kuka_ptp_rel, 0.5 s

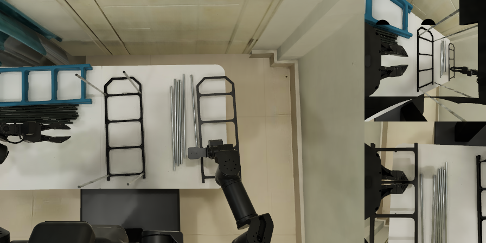R joints 23 -70 6 -105 17 14 65, 306 -443 52, -1 4 -100, 100 5 -1, 11. L joints -15 59 -31 -93 16 5 -65, 383 207 129, 3 -71 -71, -100 -4 0, 31. Camera 319 -307 1434, 9 0 -100, -1 -100 0

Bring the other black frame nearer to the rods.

R: PTP_REL {A1 -4.72, A2 4.68, A3 7.03, A4 -10.12, A5 6.30, A6 12.39, A7 3.66}
R: GRIP(0.0)
L: GRIP(31.8)
